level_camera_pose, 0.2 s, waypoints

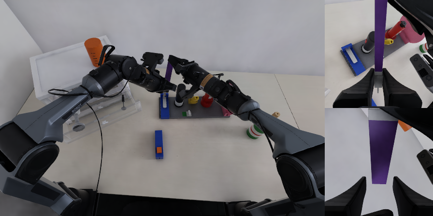R 49 390 442, -68 3 73, -57 -65 -50, 42. L 12 461 375, 52 79 32, 80 -32 -50, 11. Camera 709, 1 85 53, 100 -1 0
R512597360432503573443435450042 L503615344552579532580468450011

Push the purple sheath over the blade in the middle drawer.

R517598356432504573443434451043 L503615344552579532580468450000
